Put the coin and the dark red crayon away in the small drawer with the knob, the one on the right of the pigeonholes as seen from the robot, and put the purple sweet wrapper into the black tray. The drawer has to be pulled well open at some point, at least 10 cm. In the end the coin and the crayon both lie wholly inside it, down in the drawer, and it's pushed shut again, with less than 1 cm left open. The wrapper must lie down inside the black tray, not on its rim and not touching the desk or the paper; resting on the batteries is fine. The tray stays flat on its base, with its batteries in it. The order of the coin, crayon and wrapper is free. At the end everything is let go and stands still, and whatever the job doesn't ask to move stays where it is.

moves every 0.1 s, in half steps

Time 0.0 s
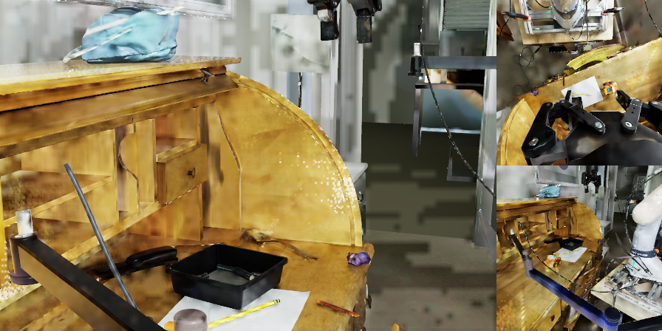C512 R534506461504599490436495424084e632448405

R504520523500498500490
R507542543502496500490
R511560564502494502492
R513556564502494500500
R517560568502492500500
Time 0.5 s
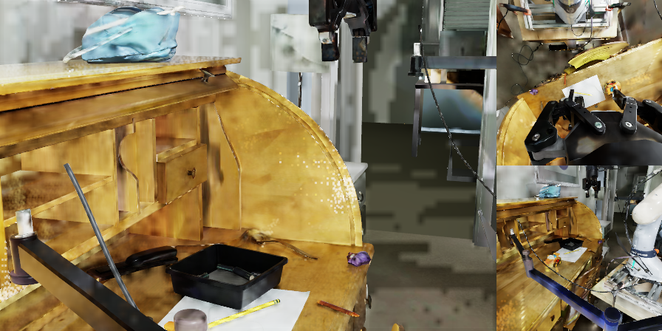C512 R534513468504599490437494423073e631447406

R518560572504492500500
R519564579506490501500
R519554566506492501500
R519556566504492500500
R518558570504492500500
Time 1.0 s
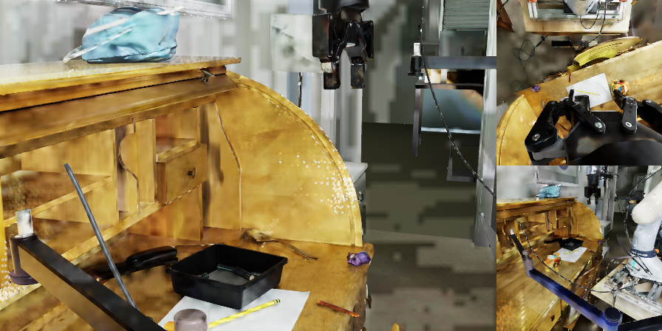C512 R536523478503600491440495420073e627445410

R519564579506490501500
R517554566504492500500
R519556568504492500500
R518558570504490500500
R521564579506490501500
